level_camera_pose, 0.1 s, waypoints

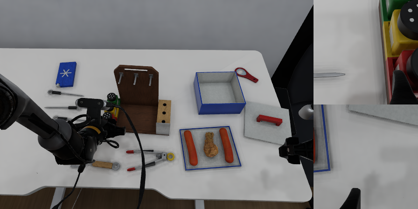R 347 478 188, 1 94 33, 100 0 -4, 87. L -156 582 327, 6 71 70, 100 0 -9, 32. Camera 634, 0 83 56, 100 0 0
R587620297501594533600500496087 L461645332506571570600500491032

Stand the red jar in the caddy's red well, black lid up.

R587619297501594534600500496088 L461645332505571570600500493048
